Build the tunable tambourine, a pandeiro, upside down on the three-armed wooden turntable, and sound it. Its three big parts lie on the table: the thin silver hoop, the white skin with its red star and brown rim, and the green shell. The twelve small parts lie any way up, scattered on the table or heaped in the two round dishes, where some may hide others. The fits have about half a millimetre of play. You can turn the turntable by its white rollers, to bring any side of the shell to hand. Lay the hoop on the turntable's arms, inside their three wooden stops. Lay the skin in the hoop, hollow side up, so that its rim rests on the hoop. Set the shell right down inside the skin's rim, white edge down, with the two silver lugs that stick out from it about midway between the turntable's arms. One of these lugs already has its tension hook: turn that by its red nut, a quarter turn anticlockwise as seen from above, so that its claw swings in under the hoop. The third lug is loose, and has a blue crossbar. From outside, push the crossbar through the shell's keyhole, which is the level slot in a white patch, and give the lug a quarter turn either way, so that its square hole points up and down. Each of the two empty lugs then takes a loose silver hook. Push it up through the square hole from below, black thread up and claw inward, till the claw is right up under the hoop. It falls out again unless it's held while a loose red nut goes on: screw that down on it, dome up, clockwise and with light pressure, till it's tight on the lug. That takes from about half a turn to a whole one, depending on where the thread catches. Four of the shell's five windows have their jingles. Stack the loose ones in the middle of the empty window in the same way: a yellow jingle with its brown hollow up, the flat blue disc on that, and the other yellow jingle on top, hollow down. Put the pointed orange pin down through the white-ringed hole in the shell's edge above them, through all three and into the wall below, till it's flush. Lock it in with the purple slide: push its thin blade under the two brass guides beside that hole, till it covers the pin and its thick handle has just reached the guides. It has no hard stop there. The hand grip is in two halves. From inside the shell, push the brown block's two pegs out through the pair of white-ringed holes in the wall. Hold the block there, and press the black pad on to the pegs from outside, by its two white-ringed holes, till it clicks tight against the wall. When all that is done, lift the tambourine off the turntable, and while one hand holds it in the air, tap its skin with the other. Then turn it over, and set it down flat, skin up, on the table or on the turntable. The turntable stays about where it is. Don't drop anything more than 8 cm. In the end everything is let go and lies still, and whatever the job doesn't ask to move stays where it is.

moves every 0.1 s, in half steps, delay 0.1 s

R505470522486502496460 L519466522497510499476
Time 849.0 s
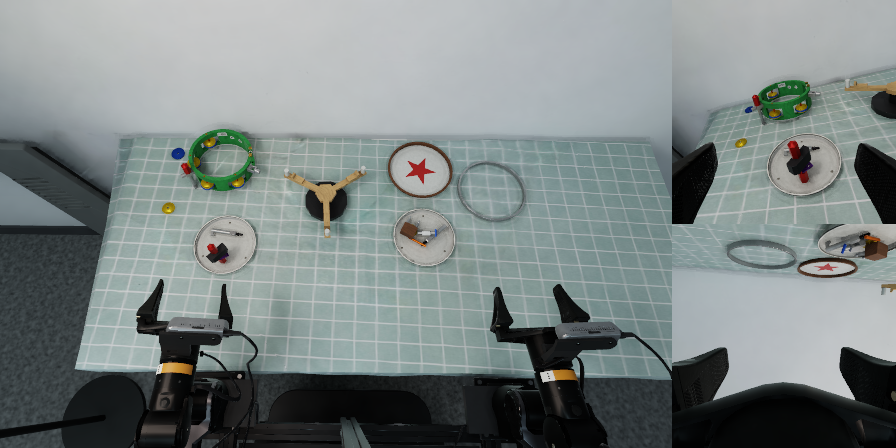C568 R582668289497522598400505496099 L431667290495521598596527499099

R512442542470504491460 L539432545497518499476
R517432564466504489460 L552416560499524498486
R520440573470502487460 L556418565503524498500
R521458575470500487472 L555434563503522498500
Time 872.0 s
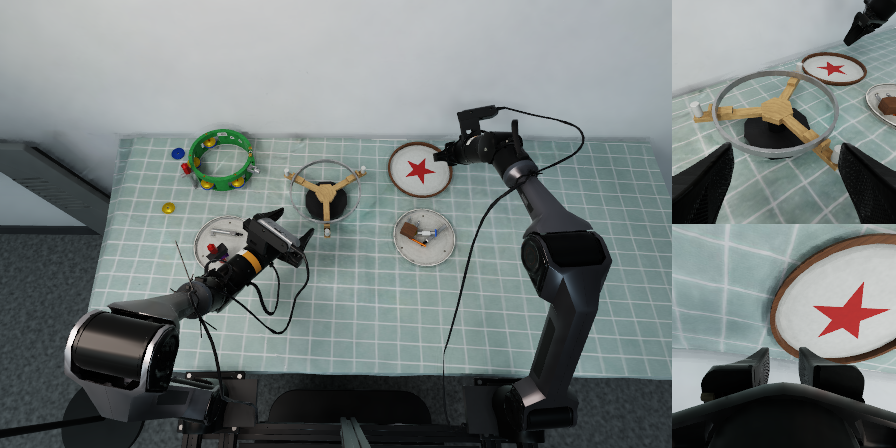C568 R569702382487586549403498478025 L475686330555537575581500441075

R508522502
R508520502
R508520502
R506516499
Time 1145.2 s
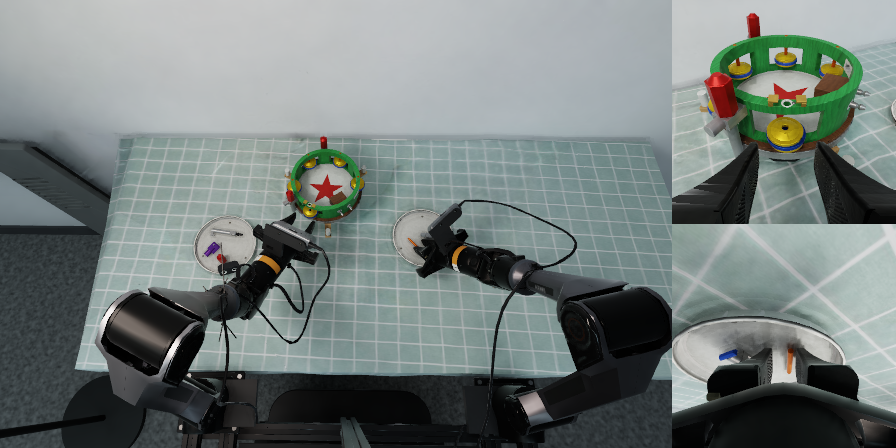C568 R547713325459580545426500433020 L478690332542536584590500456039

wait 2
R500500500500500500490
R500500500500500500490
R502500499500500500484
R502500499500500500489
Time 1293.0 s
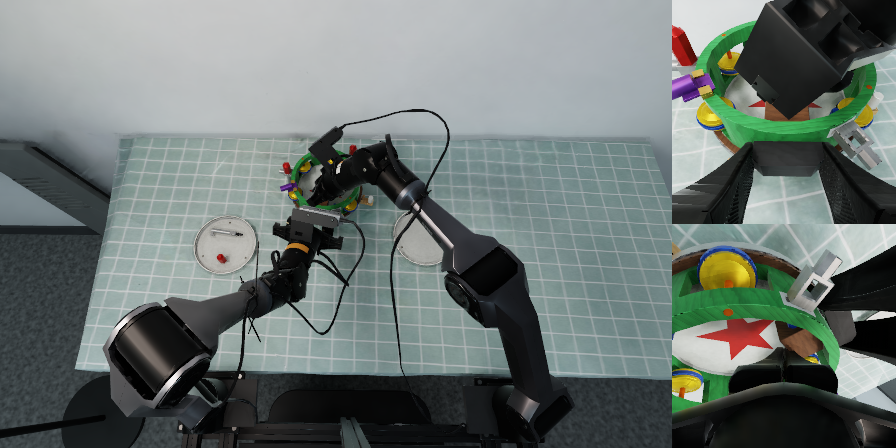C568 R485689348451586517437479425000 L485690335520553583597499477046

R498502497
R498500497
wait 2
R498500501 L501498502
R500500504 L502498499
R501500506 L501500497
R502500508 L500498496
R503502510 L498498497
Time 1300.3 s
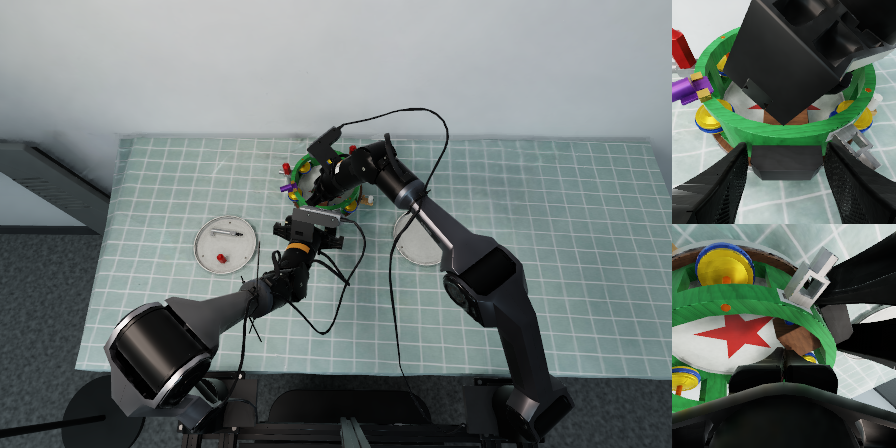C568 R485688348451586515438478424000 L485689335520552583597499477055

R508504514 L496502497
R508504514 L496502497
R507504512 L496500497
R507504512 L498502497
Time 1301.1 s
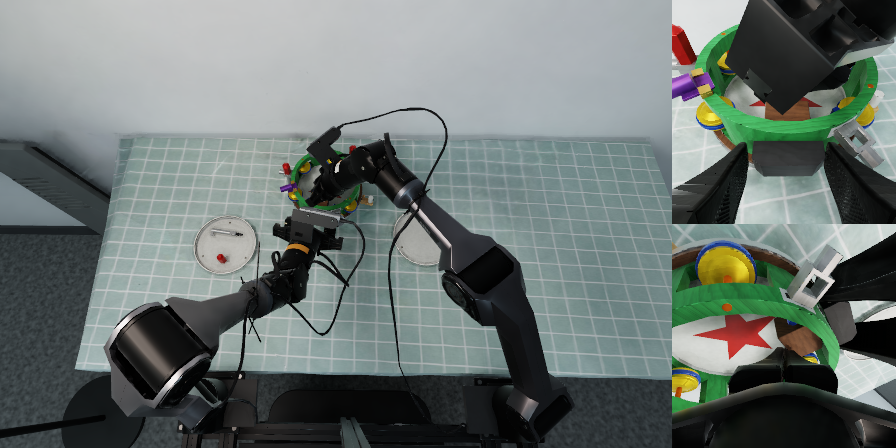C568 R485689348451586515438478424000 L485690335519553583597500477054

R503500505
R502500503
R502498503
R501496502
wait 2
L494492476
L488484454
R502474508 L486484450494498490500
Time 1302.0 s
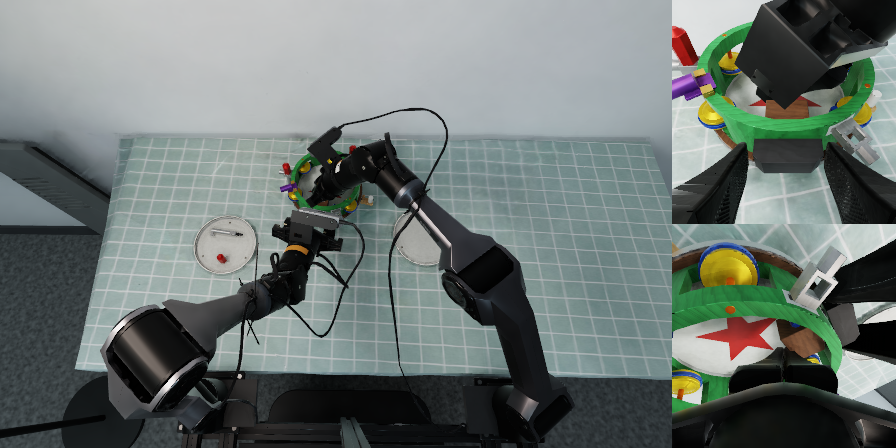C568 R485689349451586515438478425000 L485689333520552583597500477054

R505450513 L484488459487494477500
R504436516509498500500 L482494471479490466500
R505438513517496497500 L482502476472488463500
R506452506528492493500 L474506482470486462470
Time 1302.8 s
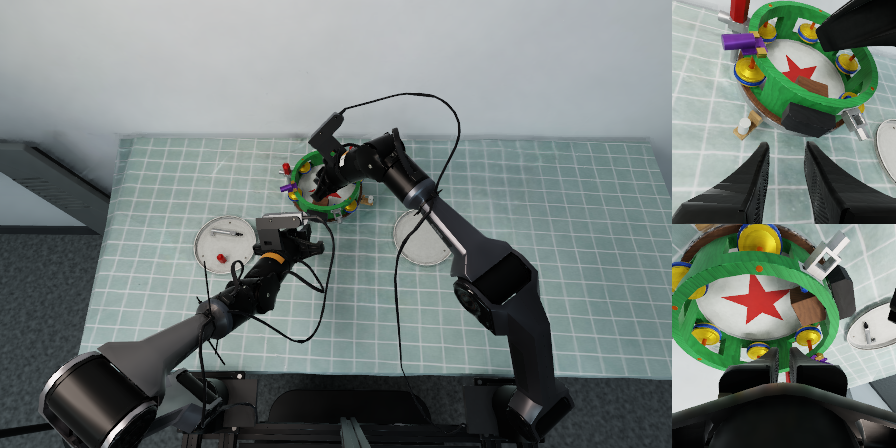C568 R487678350453584527443494418019 L477686325527561575594467494025

R500472475547474490505 L453514498468472475500
R500474470547474490500 L452512504469470476500
R499476466547472490500 L451510507470468478500
R498478463545470491500 L449510510470466480500
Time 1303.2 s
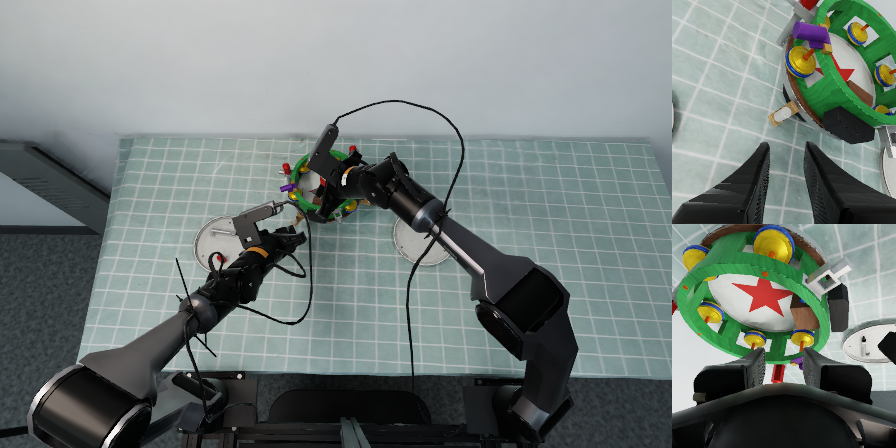C568 R489676345453579539454516412033 L468689325524570567588455516024

R497480461545468491500 L449510510471464482500
R497484458543468490500 L449512510471462484500
R498486455543468490500 L445518512468462488500
R497490454543466490500 L443524513466462492500
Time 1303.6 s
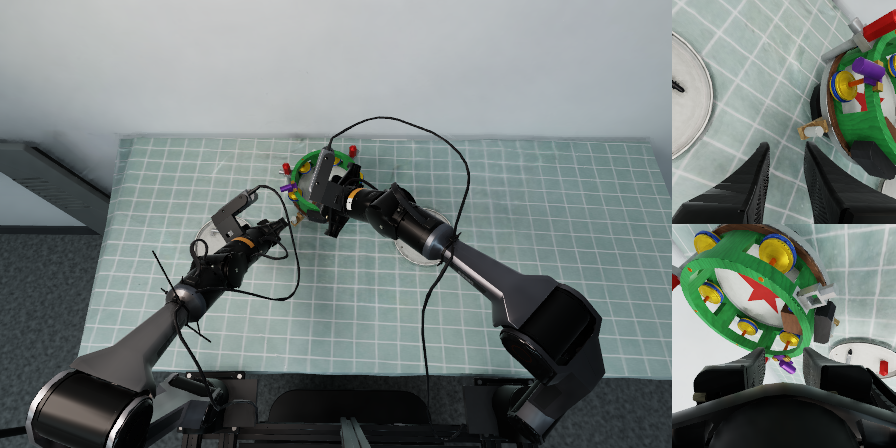C568 R490675338451573547470536412033 L459690326518577561578451539024

R496492452544466492500 L442526511466462492500
R493494451542466493500 L444526510467460493500
R492494449542464493500 L444528510466460496500
R490494449541464496500 L445530512468458500500
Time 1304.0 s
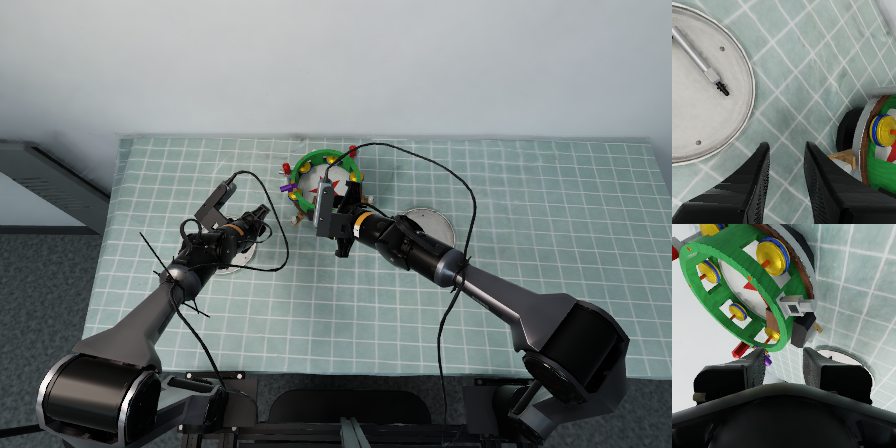C568 R491677331446567552487554417033 L450693328510586550566456562024

R490494449541462496500 L444530510467458502500
R490498449539462497500 L446530509468458504500
R491502446539462497500 L448530508467458507500
R488504445538462499500 L454532507469458510500
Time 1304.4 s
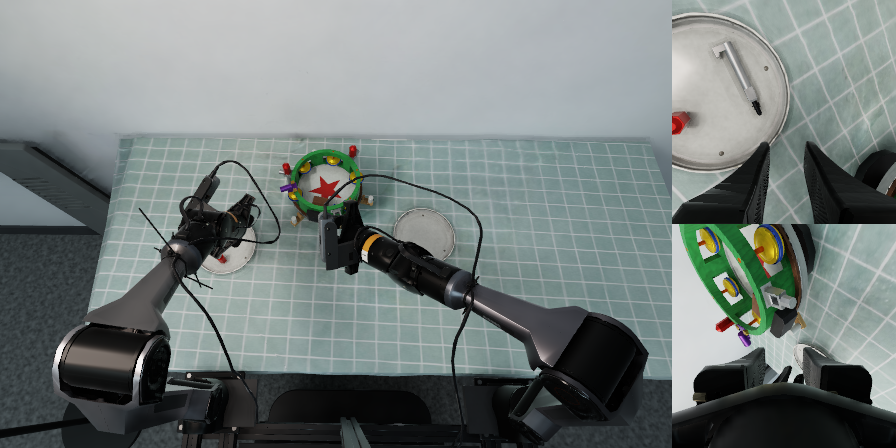C568 R491679323439559553505569428033 L442696330499593537550468580024

R486506446540460498500 L456534506468458513500
R484506450539462501500 L459534504471460518500
R483506452539462501500 L463534502472460520500
R480510456539462504500 L470532499473462526500
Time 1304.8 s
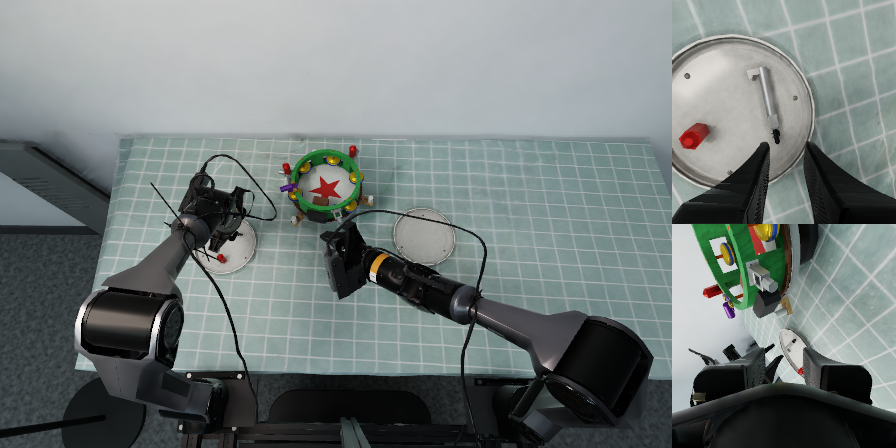C568 R491682315430551551518581444033 L435701332486597522533484593024

R477518458536460503500 L479532496475464530500
R481516469524472503500 L487522493483474523500
R480518477523474504500 L491522491488484516500
R482518485522476506500 L493522495493490508500
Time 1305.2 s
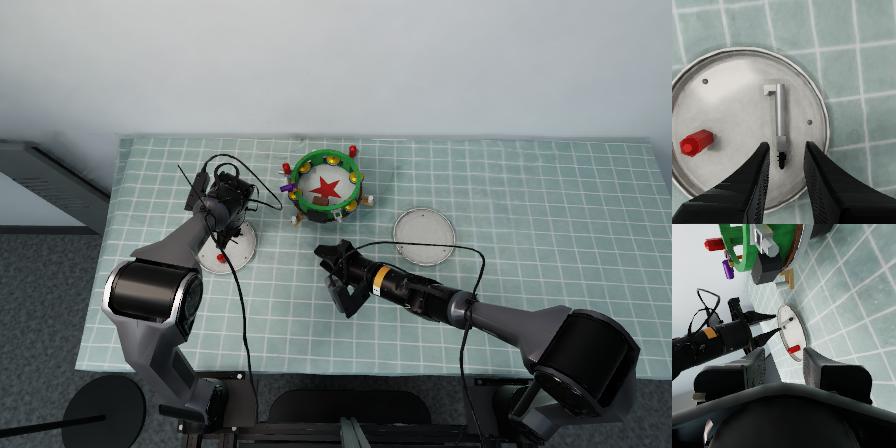C568 R488684310421541545526589463033 L432705333471595509519496598024

R483518486522476506500 L495524496494494506500
R483516489517482506500 L496518497496494505500
R482512492514486504500 L499512498496496505500
R482510496509488504500 L499506498
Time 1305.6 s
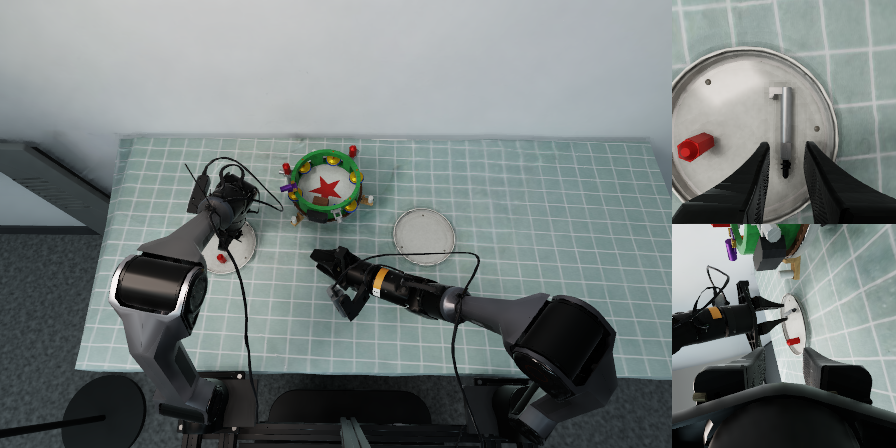C568 R485686309416535541526593475033 L432708332469595507516498599024

R481508499509490504500 L499504498
R478504501510490506500 L499504498
R482500501507492505500 L499504498
R487496501505494504500 L498504497
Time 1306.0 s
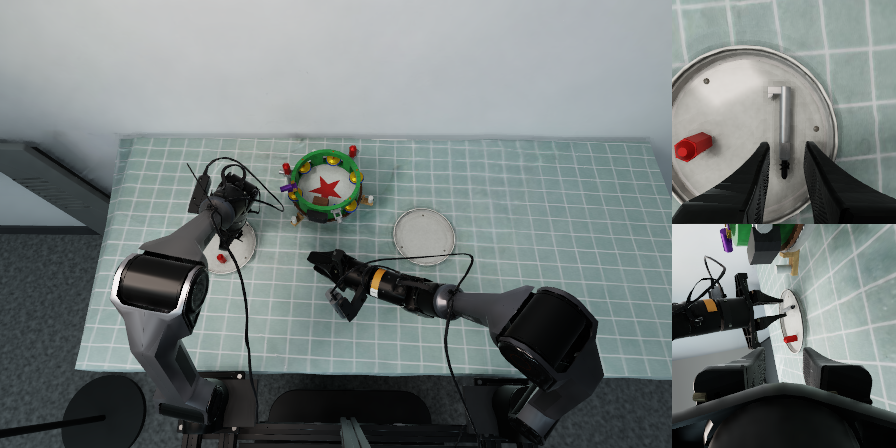C568 R484689309414533539527594479033 L432708333468595507516498599024

R490494499505496504500 L498502497
R490494499504496503500
R492494498
R492494498
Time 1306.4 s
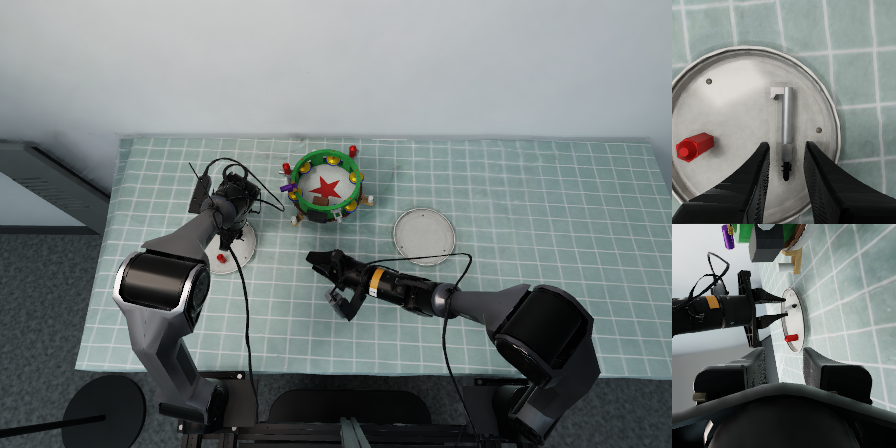C568 R483689309413532538526595481033 L432708332467594505515500599024

R495496498
R495498498
hold
hold
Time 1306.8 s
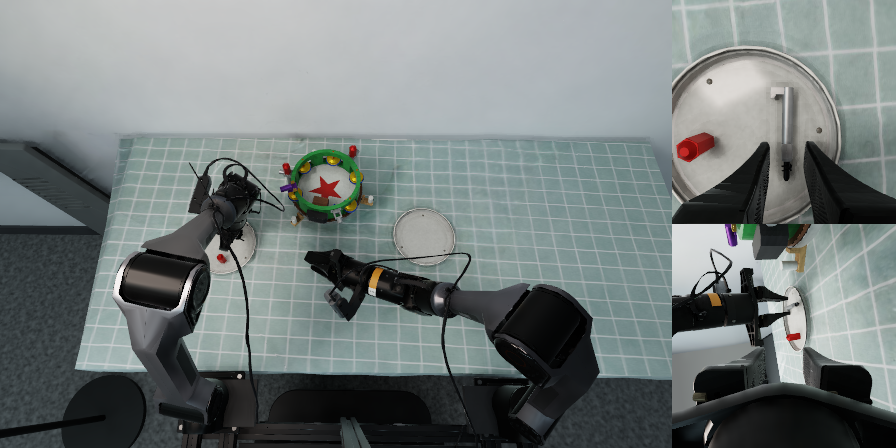C568 R482688309413531538526595482033 L432708332467594505515500599024

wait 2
L500506500
L500512500
L503518501
L503520501
L504520503
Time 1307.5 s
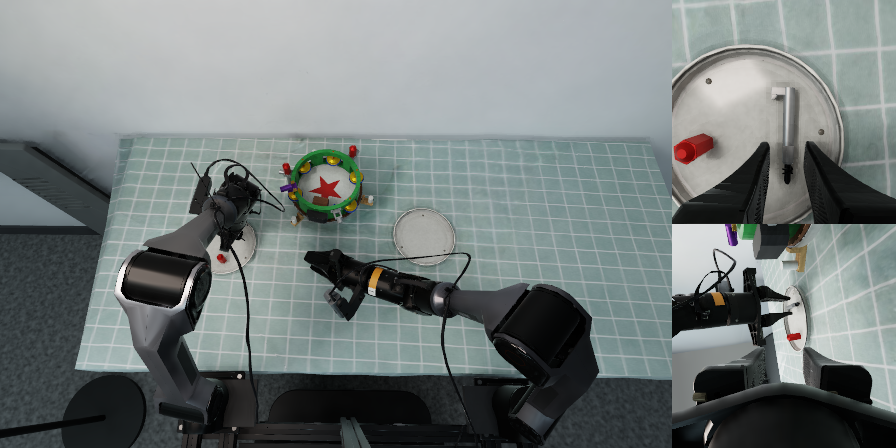C568 R482688309413531538526595482033 L432710332467594504515500599024

L502518499
L501518497
L503520496
L503520496
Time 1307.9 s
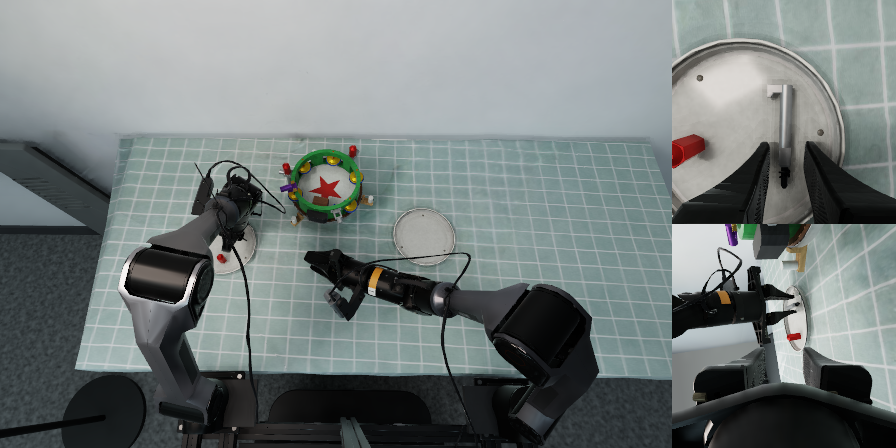C568 R482688309413531538526595482033 L432712333467594505515500599024

L501518497
L501514497
L501514497
L501514497
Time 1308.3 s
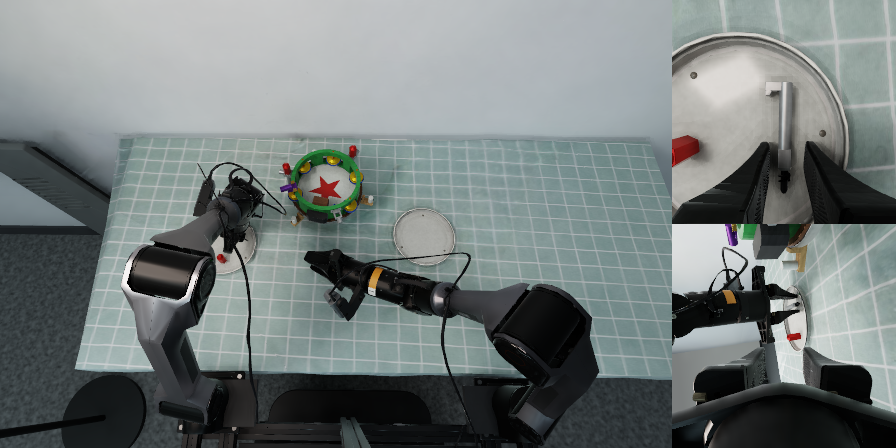C568 R482688309413531538526595482033 L432714333467594505515500599024

L501516497
L500500500
hold
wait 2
L499502498502500499488
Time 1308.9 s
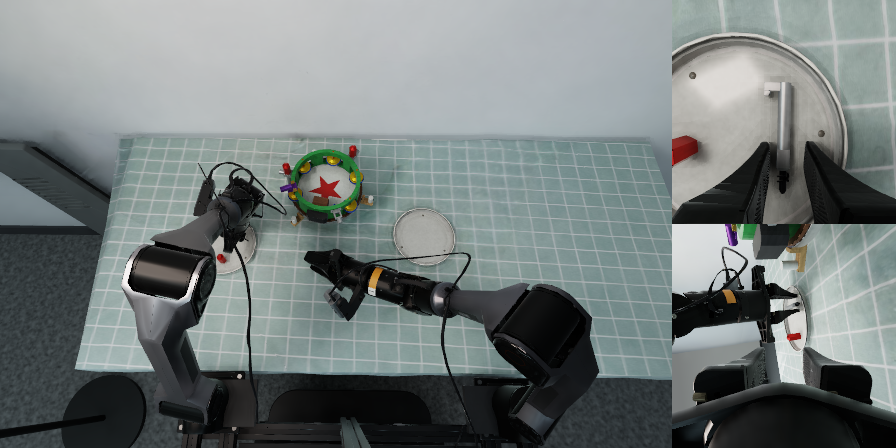C568 R482688309413531538526595482033 L432714333467594505515500599024

L498502497501500497488
L498502497501500497481
L500502496501500497487
L500502496499500498492
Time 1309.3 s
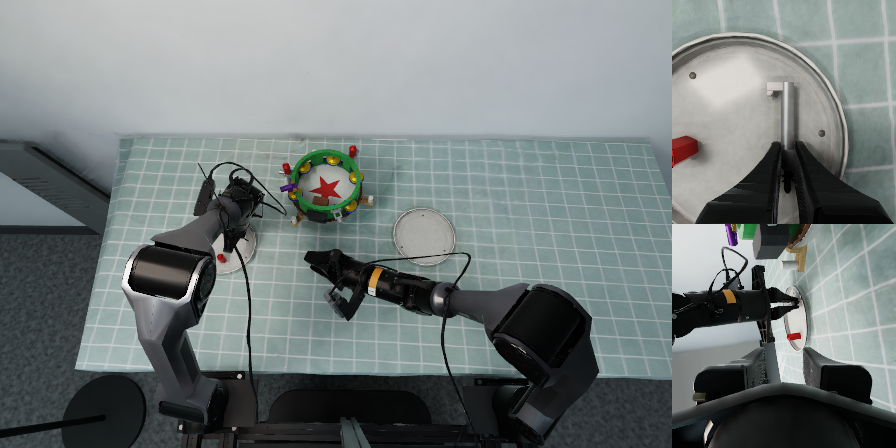C568 R482688309413531538526595482033 L432714333467594505515500599009

L500502496499500498492
L500500496499500498492
hold
L500502496
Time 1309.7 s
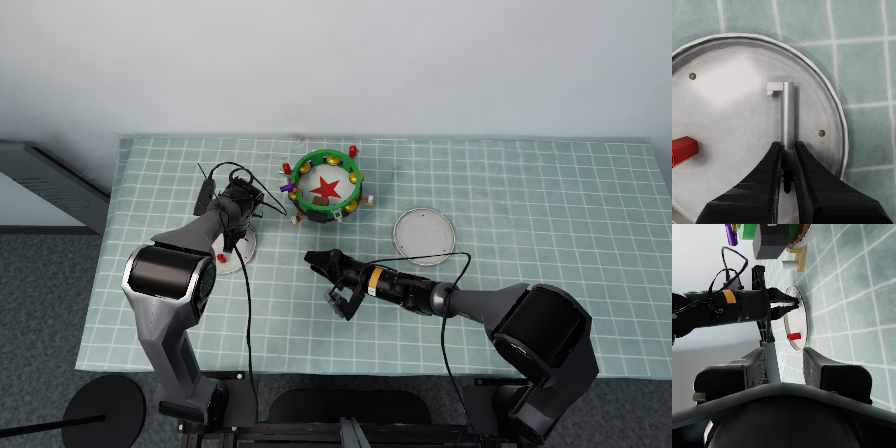C568 R482688309413531538526595482033 L432714333467594505516500599009

hold
hold
hold
hold
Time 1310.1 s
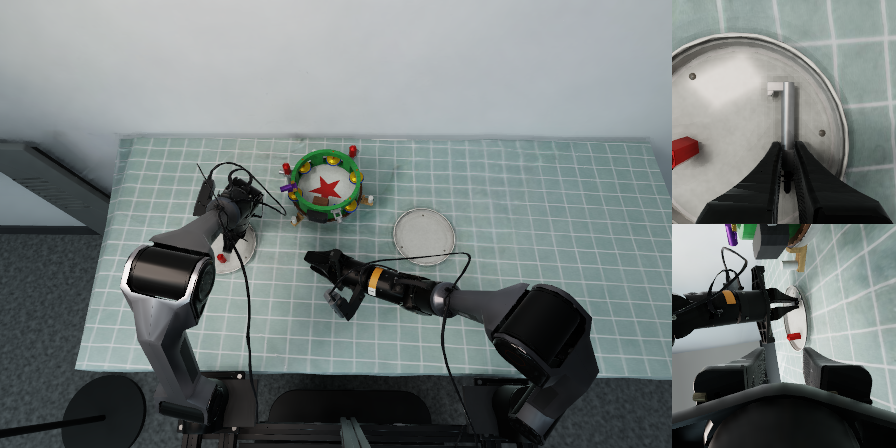C568 R482688309413531538526595482033 L432714333467594506516499599008

L501476497
L501452497500502500492
L503444496501518497492
L503444498504534495492
L510454494503546494492
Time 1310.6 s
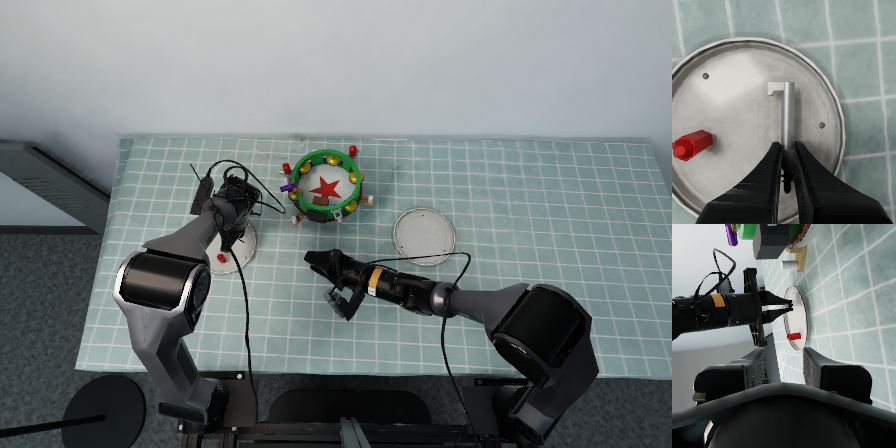C568 R482688309413531538526595482033 L433709332470595507520499598008

L517462490505550493492
L527466487507552492492
L532466484507552492492
L539468480507552492492
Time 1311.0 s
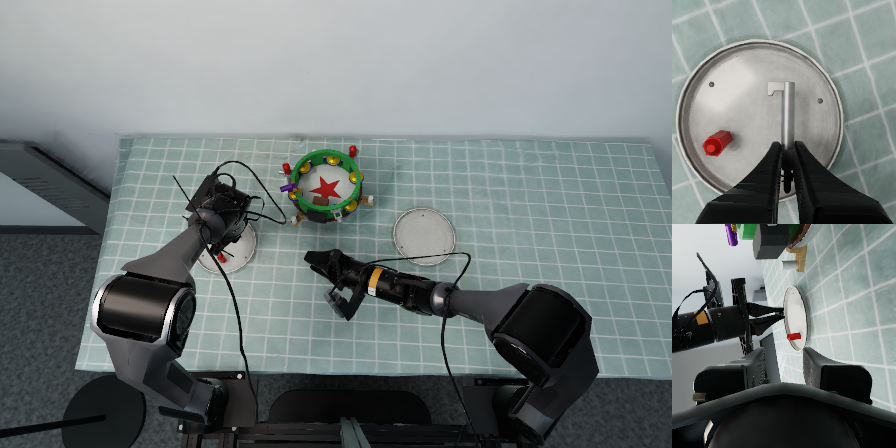C568 R482688309413531538526595482033 L435704328477596514544498590008

L545470478506550490492
L551472472506552490492
L554474470506552490492
L558474468507552492492
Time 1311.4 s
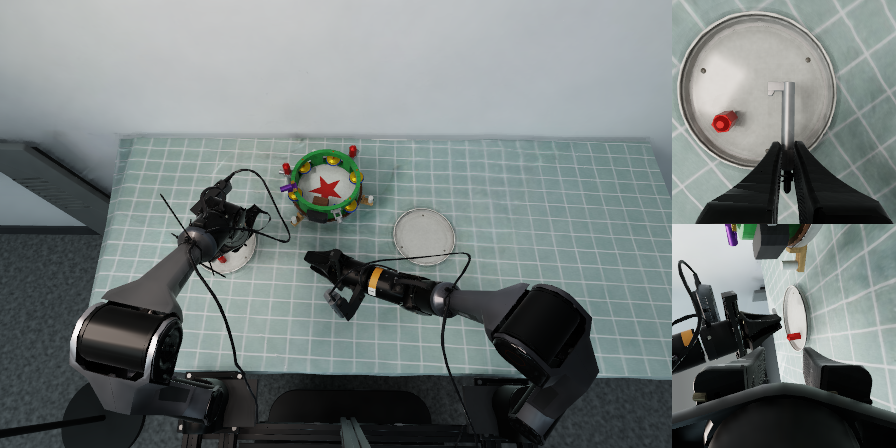C568 R482688309413531538526595482033 L441700323487597519566493575008

L559476467509552491492
L561476466509552491492
L563478465508552489492
L563478465508552489492
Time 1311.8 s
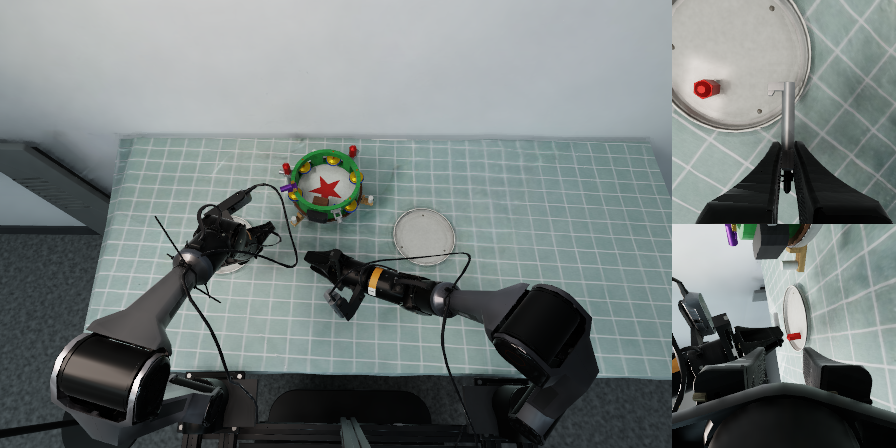C568 R482688309413531538526595482033 L450698316499597523583488555008

L563478465508552489492
L563478465509552491492
L562480468509552491492
L559480470509552491492
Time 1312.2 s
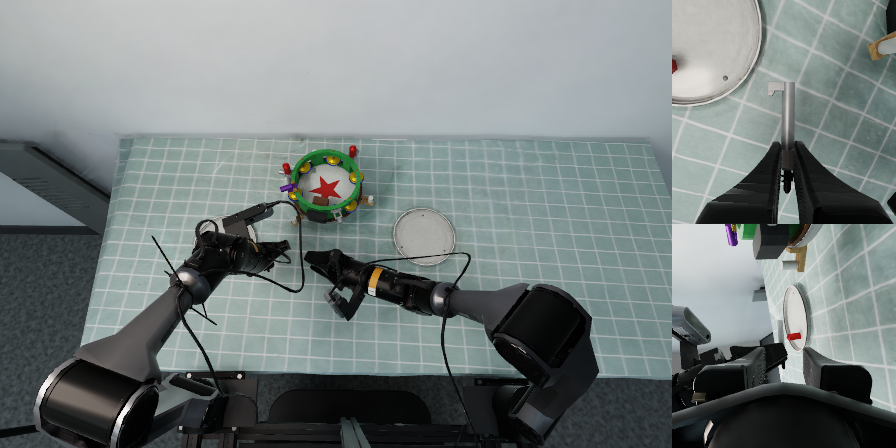C568 R482688309413531538526595482033 L459696309512597523594482530008

L554480474508550489492
L540484485507536492492
L535484485505534493492
L531486485504532495492
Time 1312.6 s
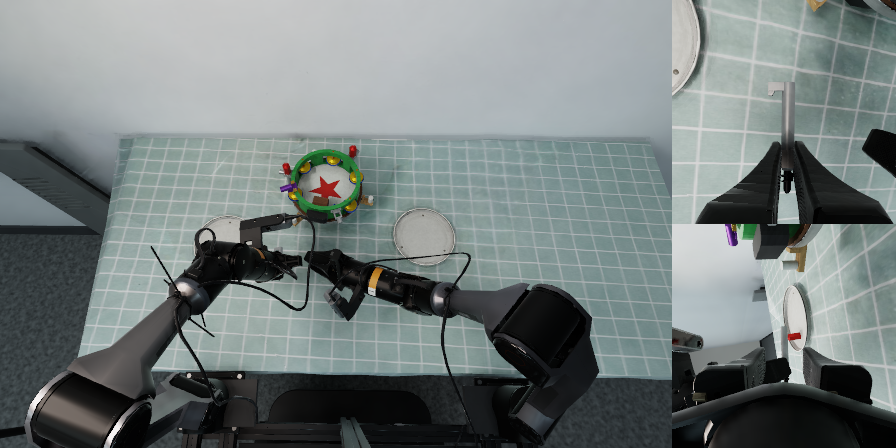C568 R482688309413531538526595482033 L466694305522595521597476507009

L529486486504532495492
L524488489503526496492
L523488492503518496492
L521486493503514496492
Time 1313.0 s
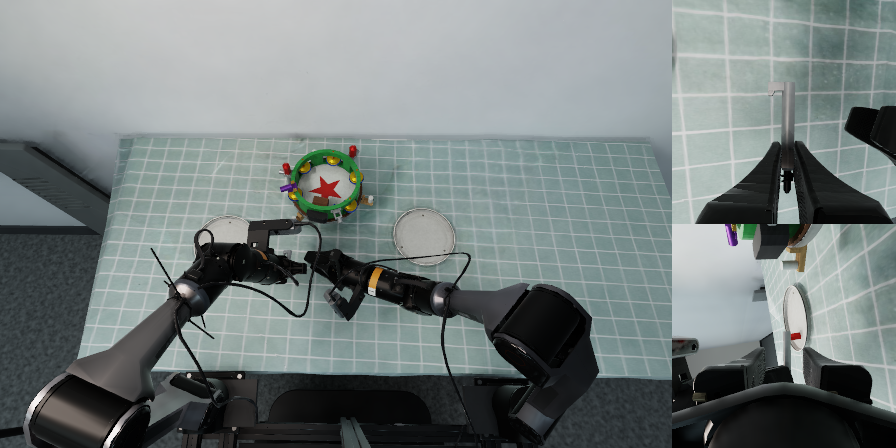C568 R482688309413531538526595482033 L470693302527594518596473493009

L522486495503514496492
L522484495503514498492
L520484496503512498492
L516484500503508498492
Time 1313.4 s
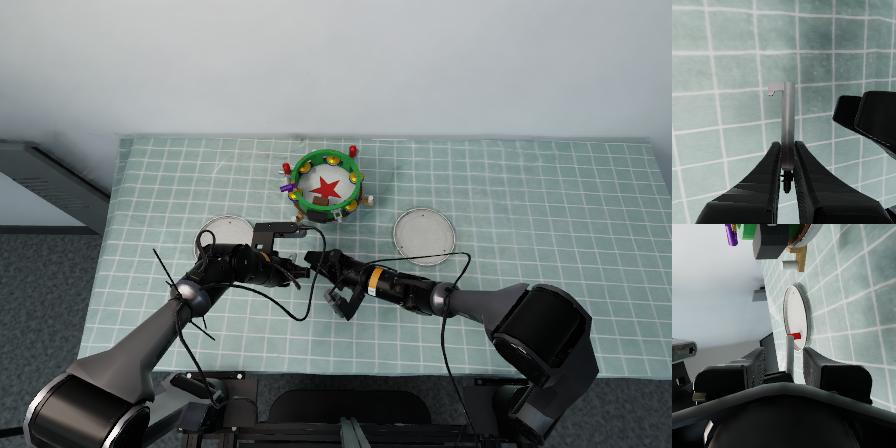C568 R482688309413531538526595482033 L472693301529594516595472488009

L513484502503506498492
L512486505503504498492
L510486506503504498492
L510486506503504498492
L508486507504504500492
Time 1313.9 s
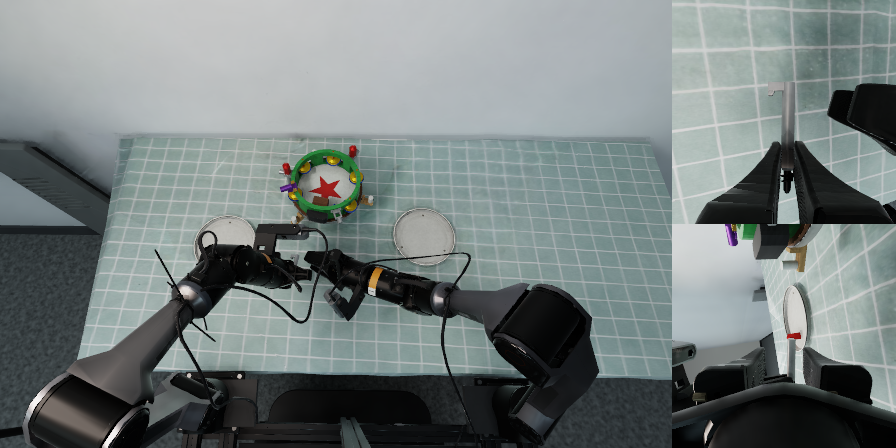C568 R482688309413531538526595482033 L473693300530594516595472487009

L507488505
L505492504
L499496503
hold
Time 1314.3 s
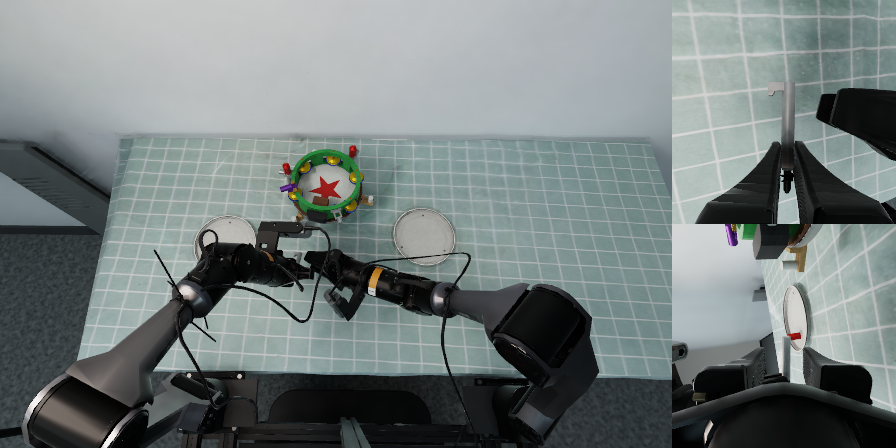C568 R482688309413531538526595482033 L474691301531594517595471485009

hold
hold
hold
hold
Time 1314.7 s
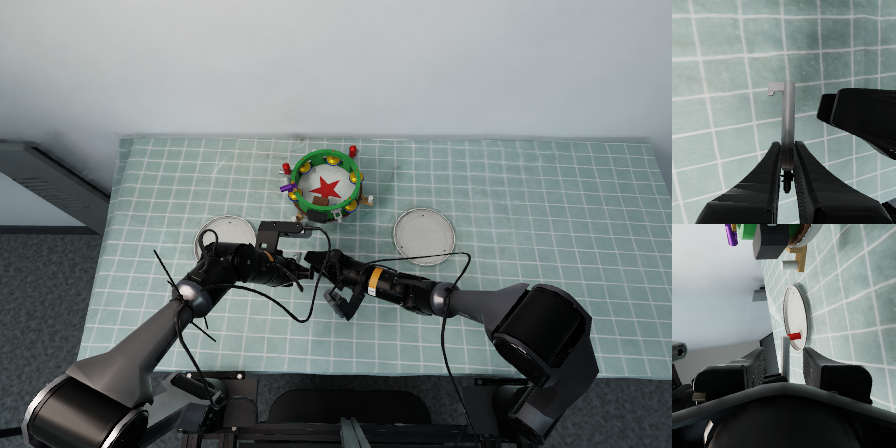C568 R482688309413531538526595482033 L474691301530594517595472484009

hold
R492502502
R482504505501502502500
R485504506
R483506507
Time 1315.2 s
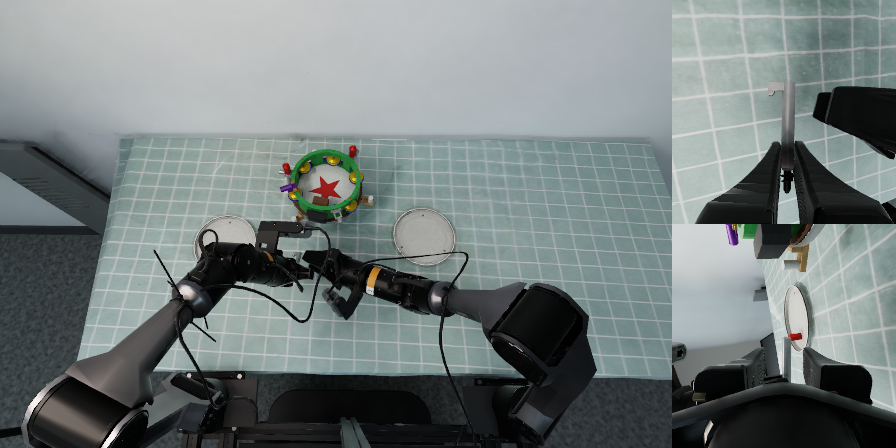C568 R481689309412530537525595482033 L474691301530594517595472484009

R484506509502504499500
R483506511
R485508510
R487510510
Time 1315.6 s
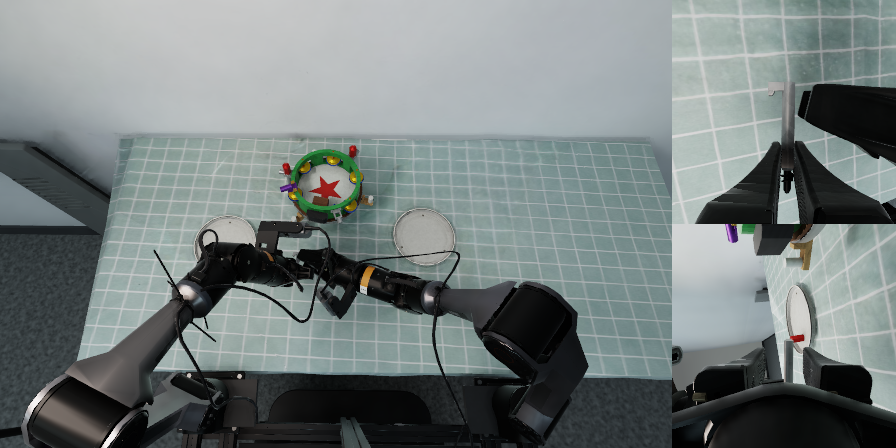C568 R478689310412529538525595483033 L474691301530594517595472484009

R490510508501504497500
R492508507
R494508506
R496506505
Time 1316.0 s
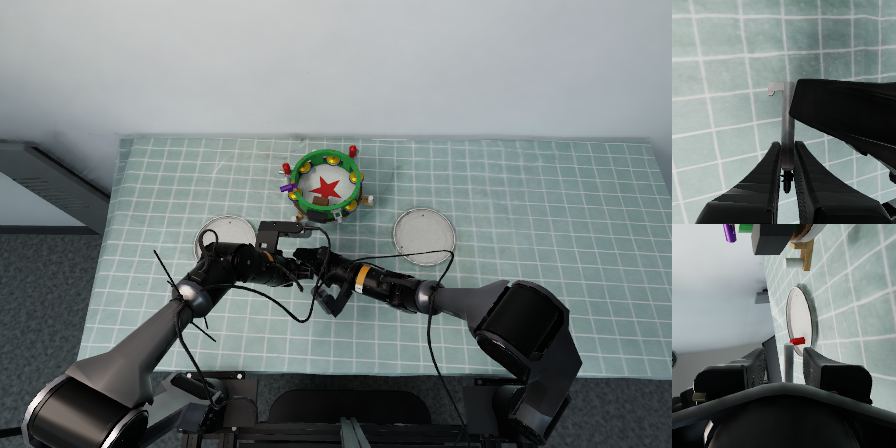C568 R476690311413529539524595483033 L474691301530594517595472484009

R499506503
R499506503
R501506502
R501506502
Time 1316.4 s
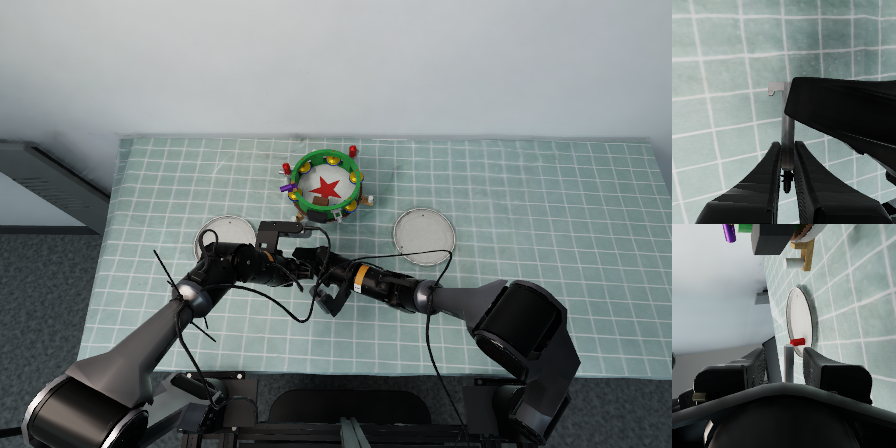C568 R476690311413529539524595483033 L474691301530594517595472484009

R501504502
hold
hold
hold
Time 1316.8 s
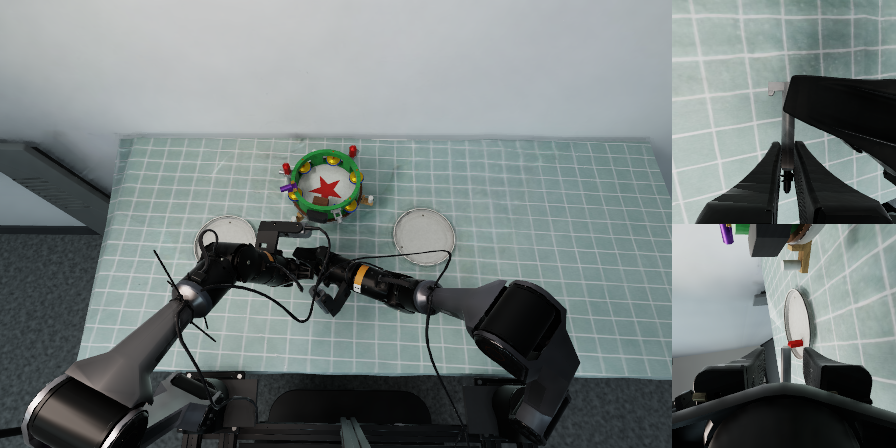C568 R476691311414530540525595483033 L474691301530594517595472484009

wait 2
R497500499
R497500499498500501467
R498500501500500500467
R500500500500500500481
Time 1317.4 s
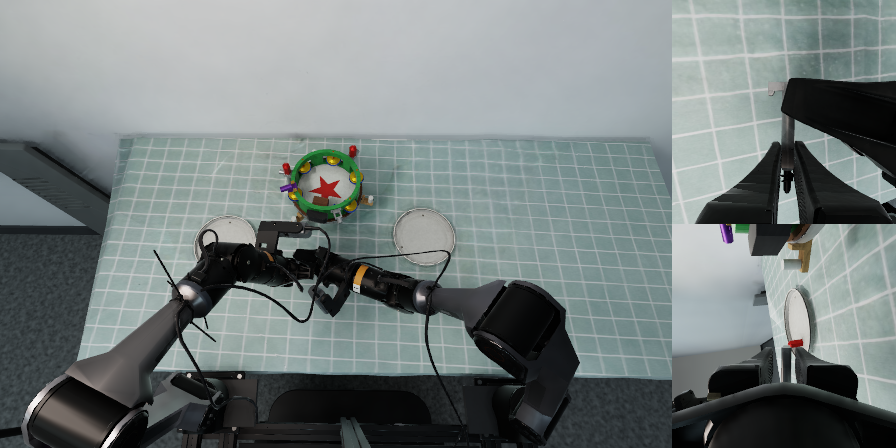C568 R476691311414531540526595483014 L474691301530594517595472484009

R500498500501500502492
R500498500501500502492
R500498500501500502492
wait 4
L502500499499500498522
L502500499499500498522
L502500499500500500517
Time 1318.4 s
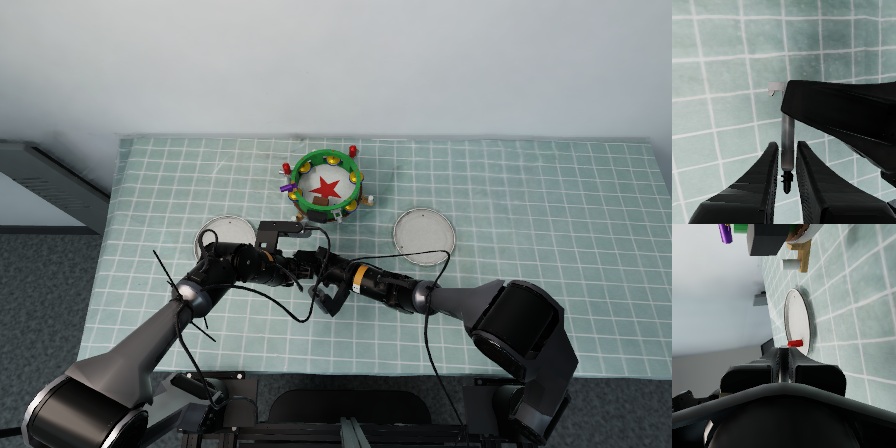C568 R476691311413530540525595483008 L474691301530594517595472484020

hold
hold
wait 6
R508506502487508505492 L491480496
R513510507475518512492 L484458493
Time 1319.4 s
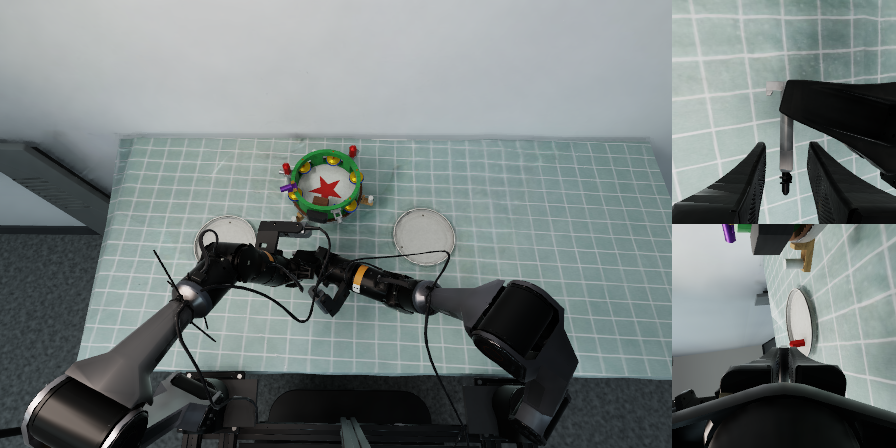C568 R476690311413529540524595483008 L474691301530594517595472484029

R519514510466526517492 L468448495503488505500
R519512510465528519492 L453452501504476511500
R518510508467526518492 L431472515507468517500
R518510508469524519492 L414488527508466518500
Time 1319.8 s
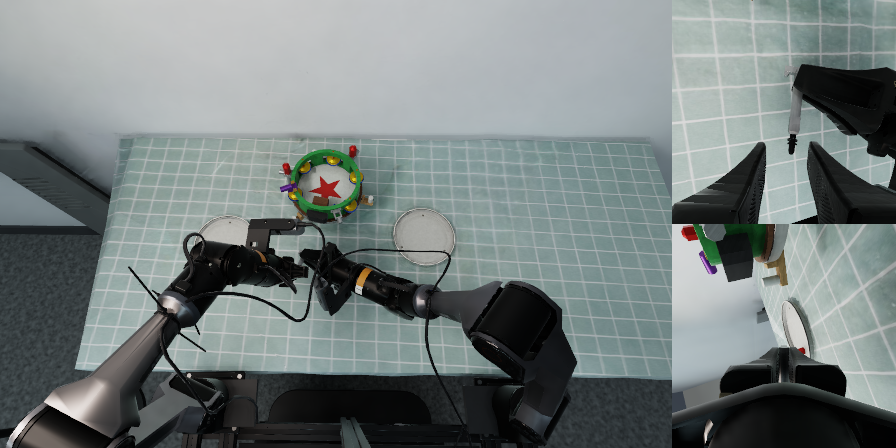C568 R479693313417531547514592463008 L470684300527594520596474490029

R515506506476520515492 L423498527506472515500
R514506504479518516492 L423508527505476513500
R514506504481518515492 L420518528505476513500
R514506504481518515492 L420524528505478513500
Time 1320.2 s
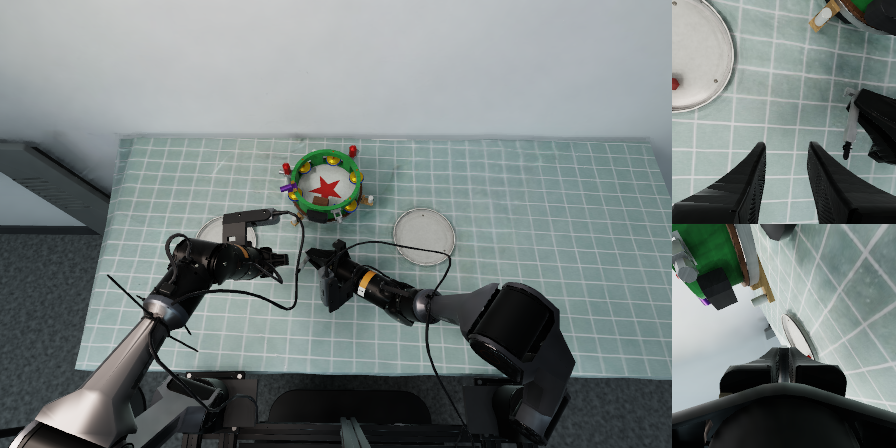C568 R482695314421532552501586450008 L458683304516595527598482505029

R515508506481520515492 L417532532506478515500
R516508505479522516492 L416538535504478516500
R516508505481520515492 L420540533503478514500
R516508505479520516492 L422544532505478513500
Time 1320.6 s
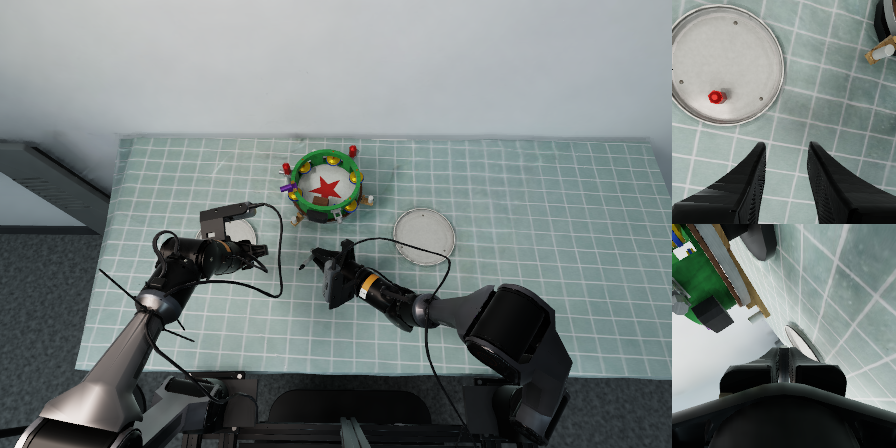C568 R485697315425532558489580440008 L446687309506595531598488517029

R516508505480522518492 L424550533505476513500
R516508505482520517492 L428550531505476513500
R519510505481524520492 L433560528506472515500
R523512508479528521492 L438568525507468517500
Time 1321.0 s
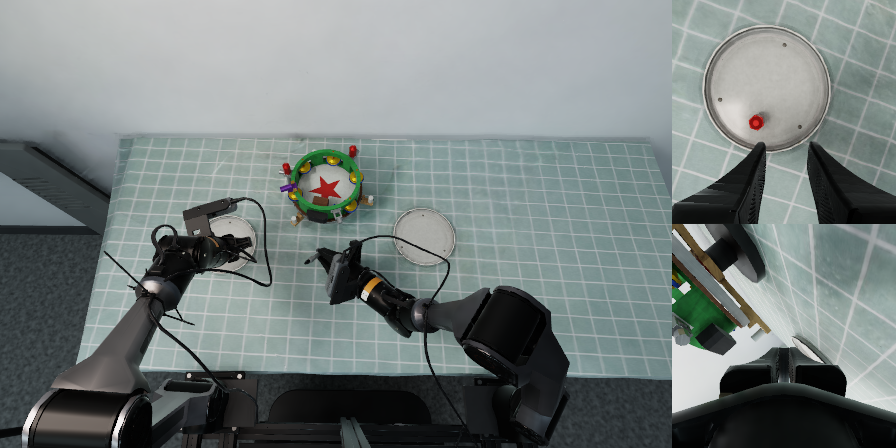C568 R488698316430533563474571434008 L435693314496594534595494530029

R516508505484520516492 L457554517505476513500
R517508506485522518492 L474544510503484510500
R520510507484524520492 L489540504502492508500
R522512511480530525492 L496532500500496504500
